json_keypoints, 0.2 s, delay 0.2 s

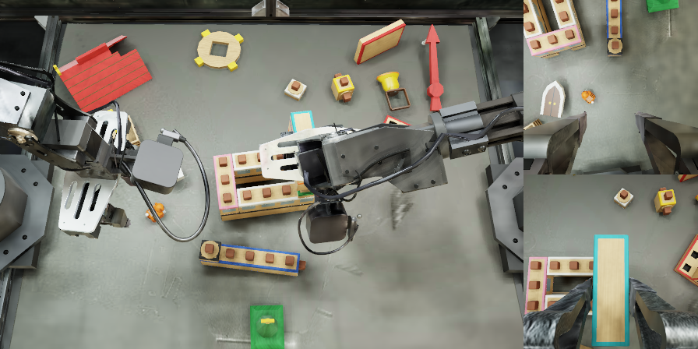R 60 -51 172, 49 8 -87, 15 -99 -1, 31. L -42 190 202, -6 -22 -97, -99 13 3, 47. Camera -267 12 839, 38 0 -92, 1 -100 0
{"right": {"points": [0.7, -60.9, 276.3, 56.1, -25.4, 172.7, 63.8, -76.1, 172.1]}, "left": {"points": [-34.9, 215.9, 318.8, -75.1, 194.0, 202.9, -8.7, 185.1, 201.0]}}

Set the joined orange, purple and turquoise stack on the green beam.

{"right": {"points": [0.0, -63.0, 271.9, 58.1, -43.8, 168.2, 61.2, -63.6, 168.2]}, "left": {"points": [-35.1, 215.9, 318.8, -75.5, 194.1, 202.9, -8.8, 185.1, 201.0]}}
